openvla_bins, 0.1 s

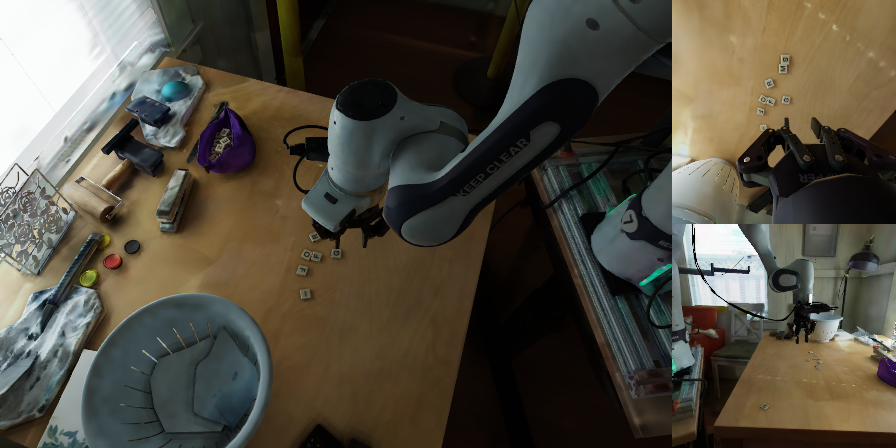R 26 31 823, -3 51 86, 100 -4 6, 45. Camera 821, 0 -50 -86

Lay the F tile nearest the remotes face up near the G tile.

114 133 132 128 134 138 131
